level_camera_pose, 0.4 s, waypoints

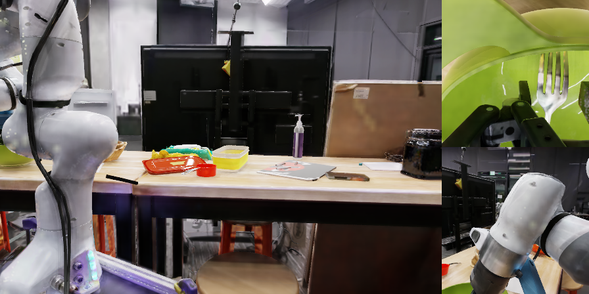R -777 165 1026, -23 89 39, -86 0 -51, 45. Camera 229, 0 14 99, 100 -2 0
R306541507477589539414500449045

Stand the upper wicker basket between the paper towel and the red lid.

R310529504481590538411501454045
